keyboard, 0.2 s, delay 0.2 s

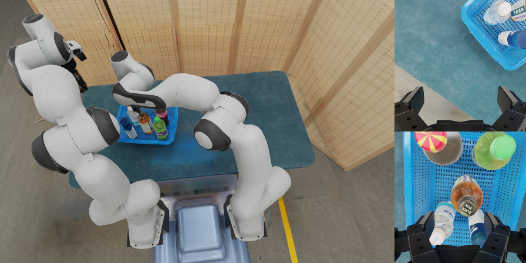R -314 911 654, -2 100 1, 4 2 -100, 60. L -564 780 687, 0 100 0, 70 0 -71, 85. Camera 1162, -2 88 48, 100 2 0

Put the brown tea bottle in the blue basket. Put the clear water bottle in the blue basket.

R> d4 r7 w2 z25
